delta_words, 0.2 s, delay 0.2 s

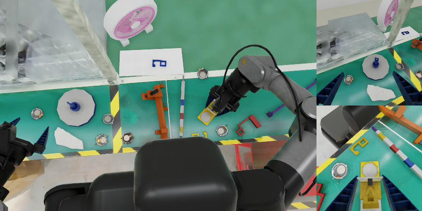R 223 1078 166, -37 82 -43, -76 0 65, 50. L -424 896 85, 24 56 79, 96 0 -29, 101. Camera 1147, 0 99 17, 100 0 0

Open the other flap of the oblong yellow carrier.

R right 0 tipaway 0 open 16
